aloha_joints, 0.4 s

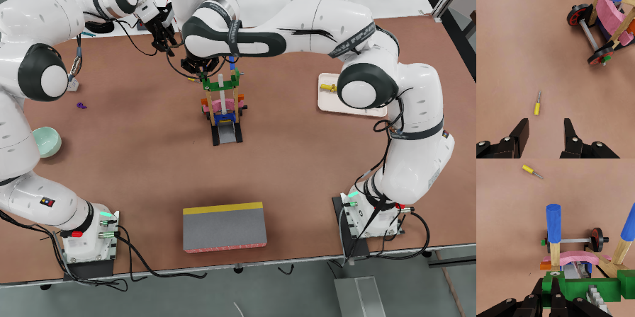R joints 42 34 18 -69 -11 102 57, 419 61 287, 1 -1 -100, 6 -100 1, 11. L joints -24 29 0 -87 -22 116 96, 619 182 235, -10 -33 -94, -94 34 -2, 44. Camera -264 -18 1050, 42 -2 -91, -8 -100 -1
[-0.424, 0.504, 0.008, -1.512, -0.380, 2.028, 1.674, 0.49, 0.728, 0.597, 0.317, -1.205, -0.187, 1.776, 0.996, 0.12]

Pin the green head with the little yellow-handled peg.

[-0.428, 0.850, 0.011, -1.208, -0.309, 2.037, 1.750, 0.49, 0.728, 0.597, 0.317, -1.205, -0.187, 1.777, 0.996, 0.00]
